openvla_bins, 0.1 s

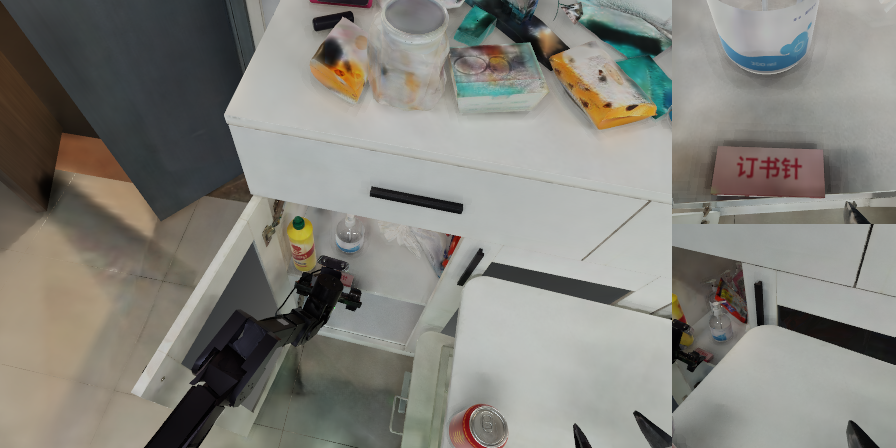R 351 263 550, -17 -64 75, 98 -15 10, 84. L -3 150 1114, 24 -29 93, 95 28 -15, 83. Camera 788, 0 -51 -86

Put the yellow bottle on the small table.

128 128 128 128 128 128 245 125 129 118 129 126 126 244
